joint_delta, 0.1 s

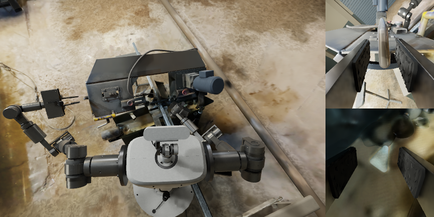R joints 134 -100 -128 -48 -26 75 75, 617 -207 461, 62 -40 -68, -55 -83 0, 48. L joints -114 -54 52 -95 -111 113 90, 430 522 920, 30 -93 -21, -72 -8 -69, 28. Camera -172 23 1875, 48 -2 -88, -4 -100 0

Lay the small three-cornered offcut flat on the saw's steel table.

R507500491510505504508498 L500500500500500500500499
